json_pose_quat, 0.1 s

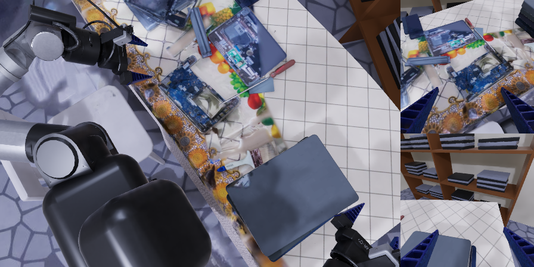R 498 -289 307, 95 17 -26, 18 -98 -1, 103. L 244 412 231, 73 -31 -60, -39 -92 0, 103. Camera 170 -7 1012, 11 18 -98, 85 -53 0
{"right": {"position": [0.498, -0.289, 0.307], "rotation": [0.058, -0.790, -0.068, -0.606], "gripper": 0.103}, "left": {"position": [0.244, 0.412, 0.231], "rotation": [0.088, 0.878, -0.177, 0.436], "gripper": 0.103}}

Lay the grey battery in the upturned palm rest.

{"left": {"position": [0.258, 0.406, 0.206], "rotation": [0.114, 0.884, -0.160, 0.424]}}
